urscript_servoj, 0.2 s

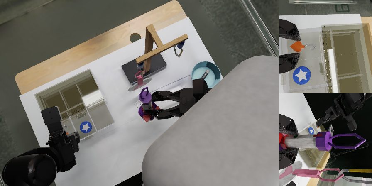R joints 18 -48 39 -117 -22 5 13, 239 -8 207, 39 81 -44, 85 -50 -17, 30. L joints 13 38 -11 -113 69 65 47, 278 300 89, 27 10 -96, -11 -98 -14, 29. Camera 157 65 1023, 16 -8 -98, -44 -90 0
servoj([0.3183, -0.8344, 0.6837, -2.0475, -0.3912, 0.0831, 0.2278]) # right
rq_move(173) # right
servoj([0.2349, 0.6694, -0.1911, -1.9674, 1.2000, 1.1335, 0.8147]) # left
rq_move(175) # left

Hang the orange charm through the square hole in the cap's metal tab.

servoj([0.3060, -0.8284, 0.6841, -2.0088, -0.3982, 0.0401, 0.2704]) # right
rq_move(255) # right
servoj([0.2644, 0.6768, -0.1054, -2.0580, 1.3128, 1.1960, 0.8994]) # left
rq_move(255) # left
